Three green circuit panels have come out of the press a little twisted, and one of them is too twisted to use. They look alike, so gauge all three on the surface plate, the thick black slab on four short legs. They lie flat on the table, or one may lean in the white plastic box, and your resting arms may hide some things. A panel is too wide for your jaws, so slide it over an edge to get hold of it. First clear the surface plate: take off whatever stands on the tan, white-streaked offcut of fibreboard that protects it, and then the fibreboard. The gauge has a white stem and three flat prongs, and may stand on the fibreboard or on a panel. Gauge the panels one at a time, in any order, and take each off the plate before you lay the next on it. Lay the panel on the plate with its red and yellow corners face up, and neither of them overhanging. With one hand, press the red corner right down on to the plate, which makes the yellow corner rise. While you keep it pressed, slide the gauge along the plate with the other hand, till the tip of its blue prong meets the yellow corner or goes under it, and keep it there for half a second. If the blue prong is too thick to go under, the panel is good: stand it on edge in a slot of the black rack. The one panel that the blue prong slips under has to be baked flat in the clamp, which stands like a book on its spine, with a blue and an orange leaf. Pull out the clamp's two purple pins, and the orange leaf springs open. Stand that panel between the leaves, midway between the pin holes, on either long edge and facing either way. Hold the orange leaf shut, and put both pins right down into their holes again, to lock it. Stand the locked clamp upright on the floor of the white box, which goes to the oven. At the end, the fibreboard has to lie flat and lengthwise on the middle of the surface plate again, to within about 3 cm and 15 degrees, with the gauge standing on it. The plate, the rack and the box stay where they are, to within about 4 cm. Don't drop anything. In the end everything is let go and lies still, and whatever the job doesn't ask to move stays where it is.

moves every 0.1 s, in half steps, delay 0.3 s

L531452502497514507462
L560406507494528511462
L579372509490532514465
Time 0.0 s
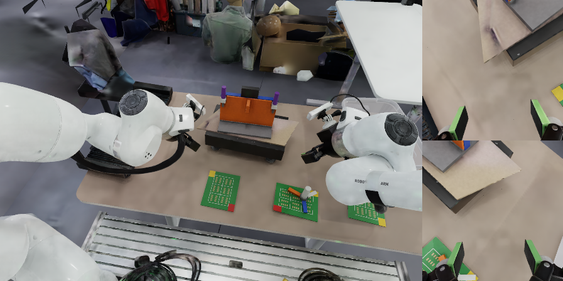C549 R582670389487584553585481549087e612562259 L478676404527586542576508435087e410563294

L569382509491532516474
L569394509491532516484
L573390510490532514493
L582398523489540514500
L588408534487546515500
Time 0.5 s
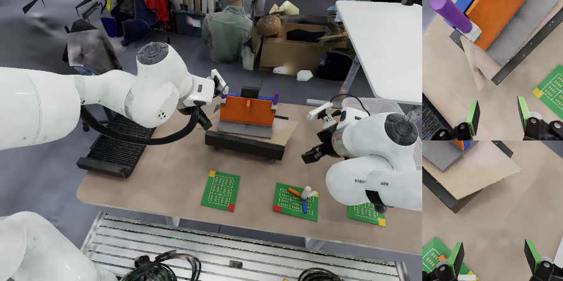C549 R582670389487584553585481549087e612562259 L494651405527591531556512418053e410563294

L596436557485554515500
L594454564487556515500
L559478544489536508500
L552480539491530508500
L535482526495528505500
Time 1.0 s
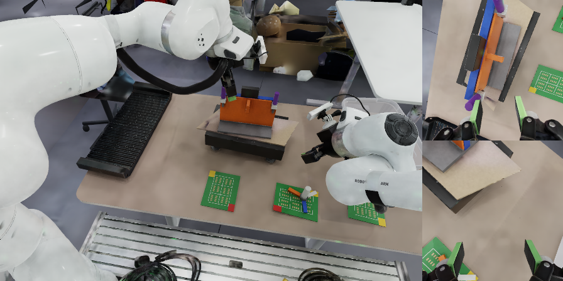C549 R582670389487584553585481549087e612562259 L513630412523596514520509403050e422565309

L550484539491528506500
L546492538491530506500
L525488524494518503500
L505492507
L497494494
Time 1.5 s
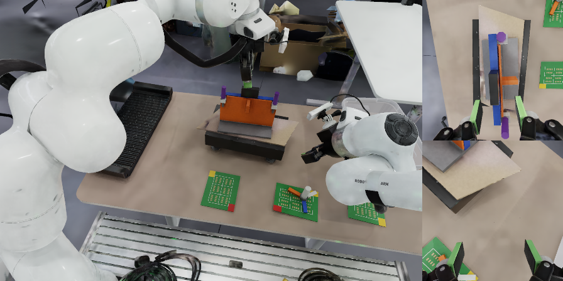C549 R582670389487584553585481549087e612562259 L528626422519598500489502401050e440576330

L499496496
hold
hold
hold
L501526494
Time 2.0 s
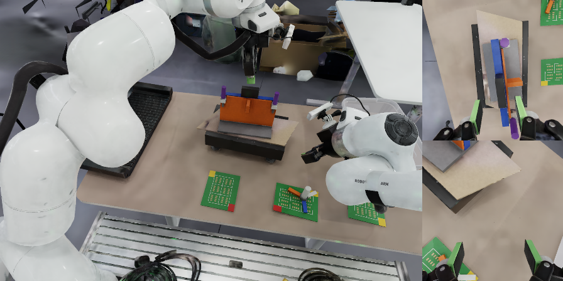C549 R582670389487584553585481549087e612562259 L531625425517599496481500402050e445582336

L502554487
L502564489
L498548492
L497534496
L498534498
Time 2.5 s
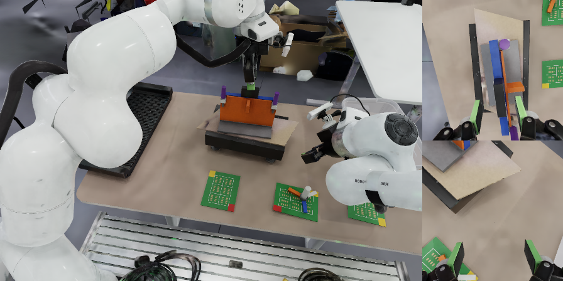C549 R582670389487584553585481549087e612562259 L531632424517598496481499402050e444581335

L500522500
L500506500
L500494498500500500460
L500498498500500500460
L500500498500500500460
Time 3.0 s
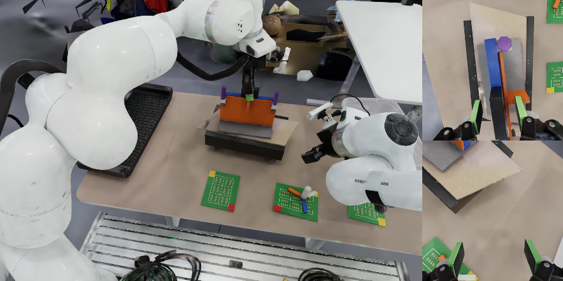C549 R582670389487584553585481549087e612562259 L531640423517598496481500402050e443579334

L500500500500498500462
L500500500500498500471
L500500500500500500480
L500500498500500500483
L500500498500500500483
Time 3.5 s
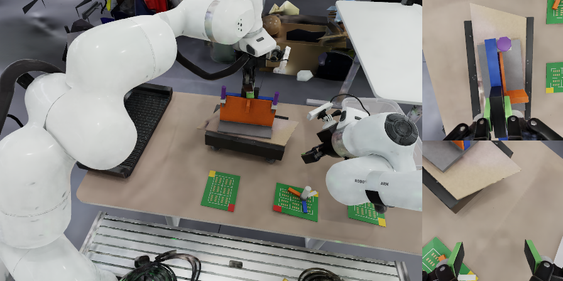C549 R582670389487584553585481549087e612562259 L531640423517598496482500402018e443579334

L500500498500500500483
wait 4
L500470500
L500440500
L500412502
L501408506
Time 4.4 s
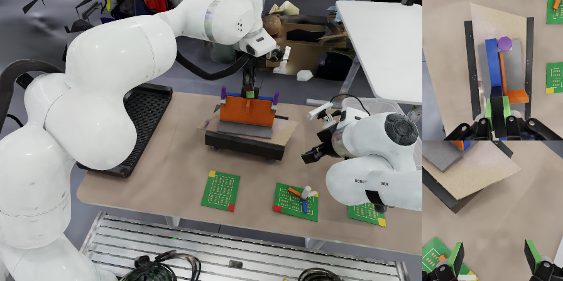C549 R582670389487584553585481549087e612562259 L531640423517598496482499402016e443579334

L499450506
L502482510
L503496507
L501490506
L501484504
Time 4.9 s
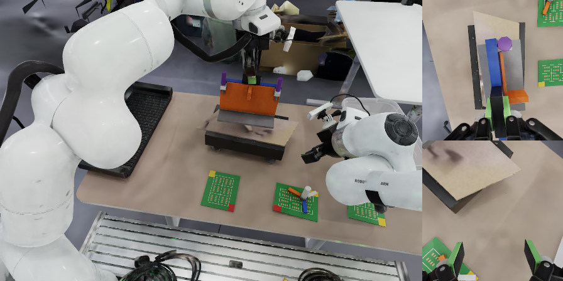C549 R582670389487584553585481549087e612562259 L531626422516599495481499402016e444581335

L501486504
L500492502
hold
hold
hold
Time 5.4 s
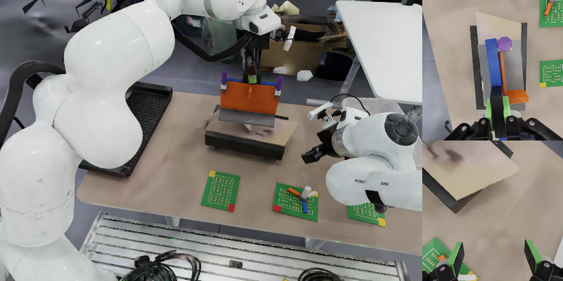C549 R582670389487584553585481549087e612562259 L531625423517598496482499402016e444581335

hold
L486498490498474502490
L469500477497446505490
L459500467497438505490
L463502466499440504490
L466504472499440504490
L466506474497438505490
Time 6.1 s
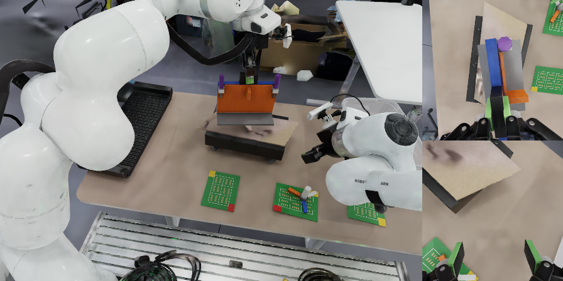C549 R582670389487584553585481549087e612562259 L527625420516599499508497400016e441578331

L464502470496438503490
L464500472497438505490
L464502472497440505490
L466504470497440505490
L462504471497438505490
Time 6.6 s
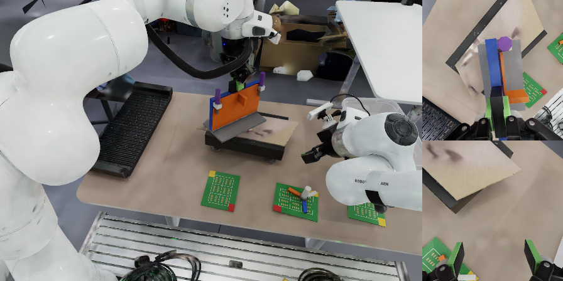C549 R582670389487584553585481549087e612562259 L518625413511599503562496422016e433570320

L461502469499438504490
L461504467499440504490
L457506466497440505490
L454510464497438505490
L455510466499438504490
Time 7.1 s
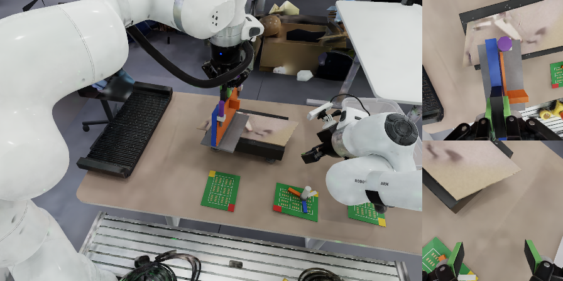C549 R582670389487584553585481549087e612562259 L509625405504600505595497470016e426566313

L452512462501440504490
L449514459499440504490
L440522454501440506490
L436526451503440506490
L428536441505440505490
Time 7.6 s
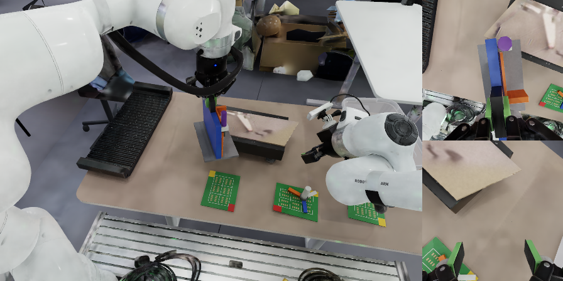C549 R582670389487584553585481549087e612562259 L497628396498600504596501528016e418564304

L419542436507440505490
L412550433509442506490
L414552433509444506490
L416554435509446506490
L417556437507446507490
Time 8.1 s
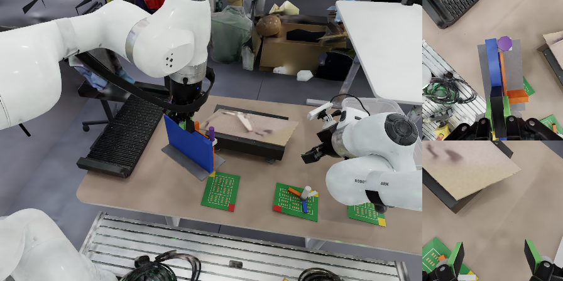C549 R582670389487584553585481549087e612562259 L478636381490599504565503576016e406564290

L445564460507464503490
L472572479502484502490
L500568498
L500558502
L502532502
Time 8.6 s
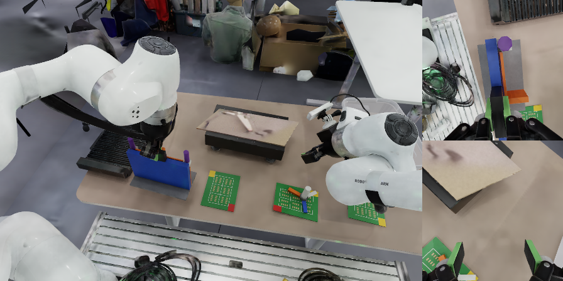C549 R582670389487584553585481549087e612562259 L459651367483598505527500596016e396568272

L500520500
L500514500
L500518502
L498512502
hold
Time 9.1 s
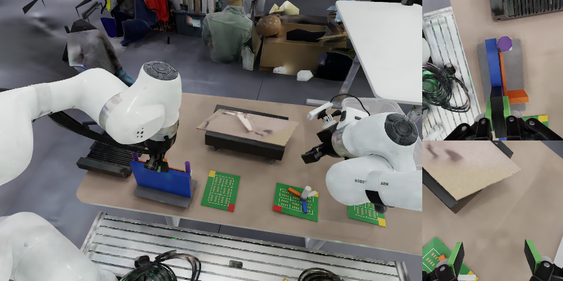C549 R582670389487584553585481549087e612562259 L459663366483598505526500597016e397568273

L498496500500502500533
L498496500500502500533
L498498500500500500533
L497508496498500500524
L500510498500500500516
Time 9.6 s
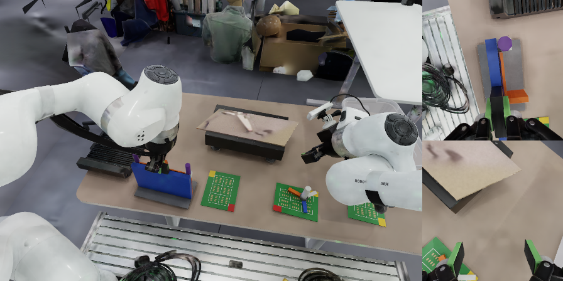C549 R582670389487584553585481549087e612562259 L460664367483598505526499597021e398568273

L502504500500500500507
hold
hold
hold
hold
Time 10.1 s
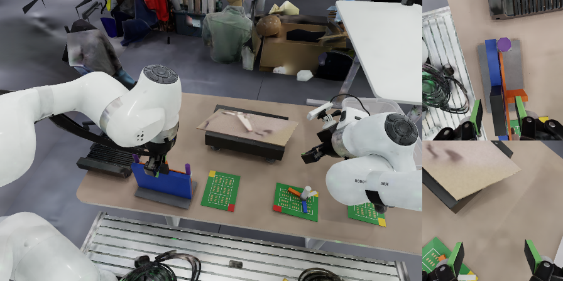C549 R582670389487584553585481549087e613562259 L459664367483598505526500597050e397568273

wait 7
R497498486494476489462 L502448508497502496486
R497494472486450480462 L503398516495506495486
R495486464482442479466 L510418563481520485489
R496484466482444479475 L519484600469534475500
R494494467484444479485 L530540633462536471500
R496494468484442481495 L533528630466536470500
R498490470485440485500 L534508616470538469500
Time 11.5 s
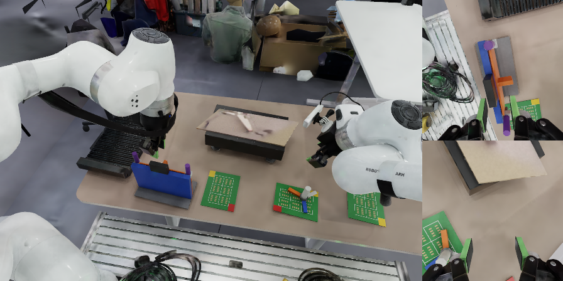C549 R581669383484590540560477577060e618562256 L461650374491600498537505593035e399567278

R498488468485440487500 L524512616469538467500
R496490468484440491500 L521518590490534459500
R496492466485438495500 L518512562511528449500
R494490471485438499500 L507504527526520444500
R494492471485440499500 L501510518528518446500
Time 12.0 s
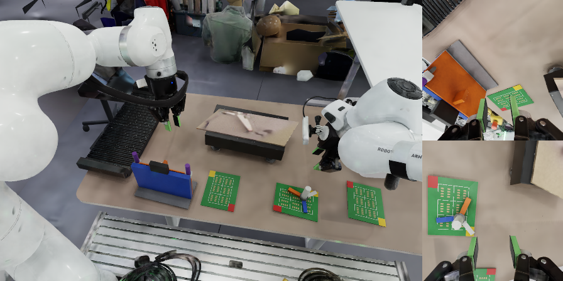C549 R580667374483597518506483598050e622562256 L469659406514594469569513571035e418566315

R492500469484440499500 L508518521529516448500
R492506469484438501500 L510516519528516446500
R492542477488458502500 L505510517530516445500
R489572484492478502500 L503510516532514445500
R492556491498490500500 L507512515533512447500
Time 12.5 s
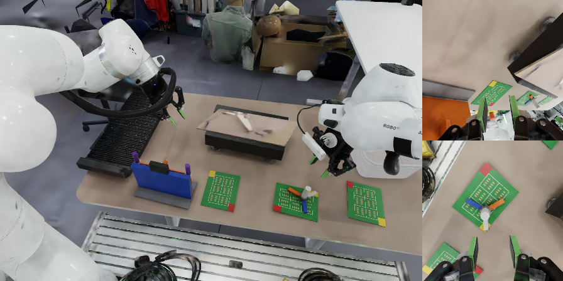C549 R578666365483598494450496586050e624562260 L472661414553583482576463553035e416566316

R494516499 L505512517531512447500
R500484502 L505510517531514447500
R502494498 L505510517531514447500
L511516516531514447500
L513518516531514447500
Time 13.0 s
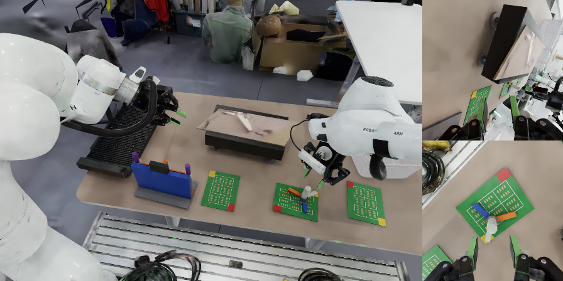C549 R577676362484598487437500577050e620562266 L474664418585552492552419527035e415568322

L532536510523510461500
L548552505514506475500
L539532503508502490500
L509506504
L486490503
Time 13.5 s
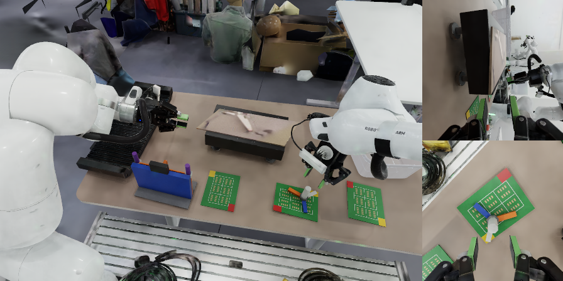C549 R577676362484598487437500577050e621562266 L480670421598514489515401501035e419577341

L493496497
L499502496
hold
hold
hold
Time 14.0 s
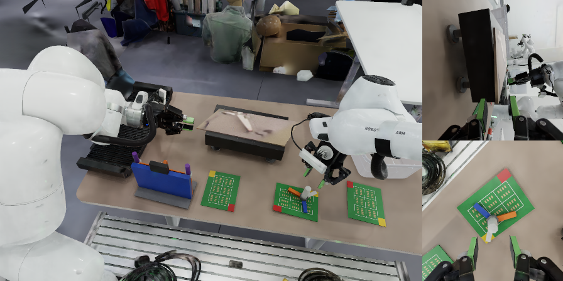C549 R577676362483598487437500577050e621562266 L483673421599512489512401499035e421580344

hold
R495522495
R490546490
R488556490
R489548496
R491534498
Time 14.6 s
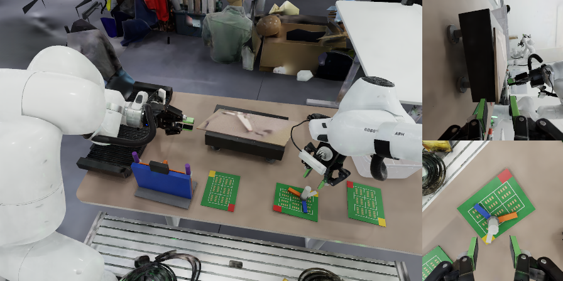C549 R576678361484598486437500577050e620562267 L483673421599512489512401498035e421580344

R493534495
R496522499
R498508500
R500498502500500500460
R500500500500500500460
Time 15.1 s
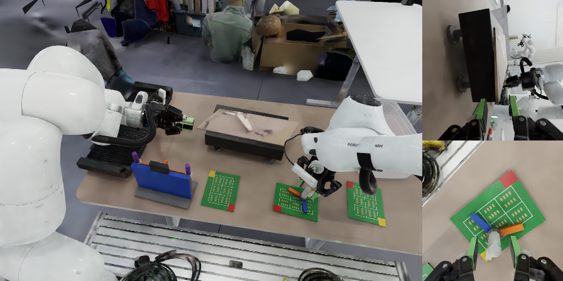C549 R574689359484598486437500577050e617562271 L483673421599512489512401498035e421580344

R500500500500500500460
R500500500500500500463
R500500500500500500472
R500500500500500500481
R500500500500500500481
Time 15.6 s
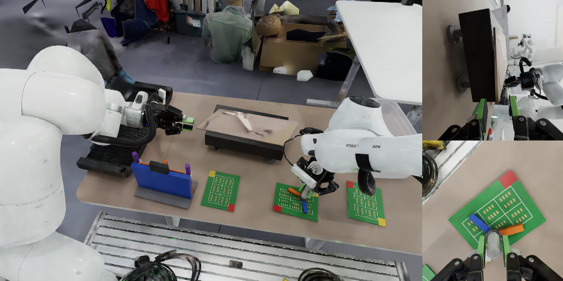C549 R574689360484598487437500577023e617562271 L482673421599512489512401498035e421580344

R500500500500500500481
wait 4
R500452500
R500404500
R502368500
R506378497
R502394500
R500390500
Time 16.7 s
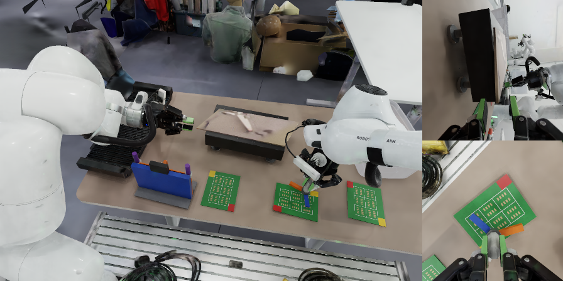C549 R573680360483598487436499577019e620562267 L482673421599512489512401498035e421580344

R502430500
R504480499
R500516502
R498506502
R500494500
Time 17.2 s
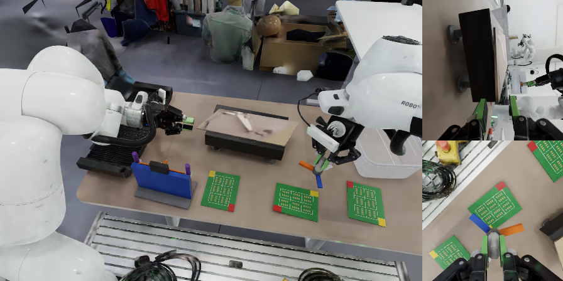C549 R574651359483598487437500577019e626563257 L482673421599512489512401498035e421580344

hold
R500504500
hold
hold
hold
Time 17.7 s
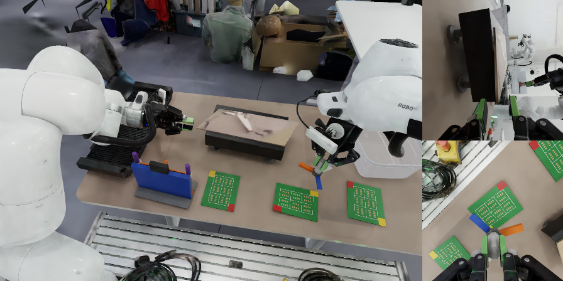C549 R574652359484598487436500577019e626563257 L482673421599512489512401498035e421580344

hold
R505496526500526500490 L516502499
R507494549500554500490 L530504498
R510492561500562500490 L540504498
R507494558500560500490 L538504497
R507492556500560500490 L534504498
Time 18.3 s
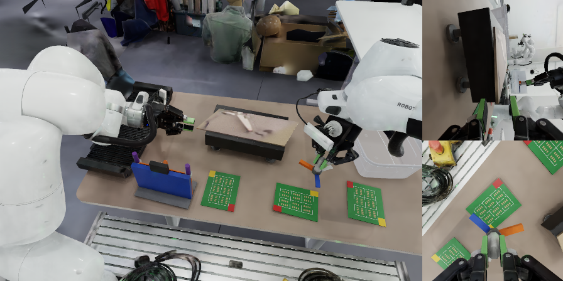C549 R575652363482598489448500586019e625563258 L484673420599512489512401498035e422580344

R509492555500562500490 L534504498
R509492557500562500490 L522502500
R505492558500560500490 L506502501
R509494557500560500490 L496500503498500500464
R509494557500560500490 L498500502498500500464
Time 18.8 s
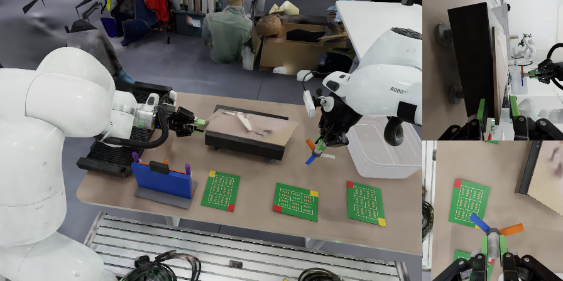C549 R578650378479598501505500600019e620562263 L493674419599512489512401498035e424580344

R509492557500562500490 L502500500500500500467
R509492557500562500490 L502500500500500500476
R509492557500560500490 L500500500500500500486
R511494557500560498490 L500502502500500500492
R506494533500534498490 L500504502500500500492
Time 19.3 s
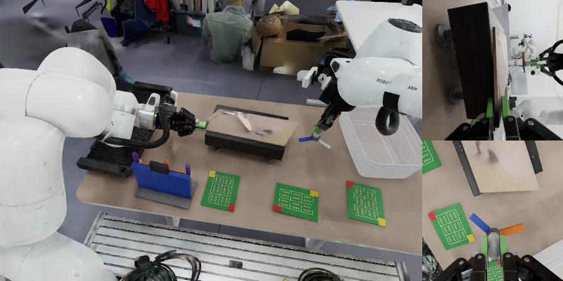C549 R580649394483598512559500581019e616562270 L494674419599512489512401499011e424580344

R502498510500508498490 L500504502500500500492
R501498494
R502498498
hold
hold
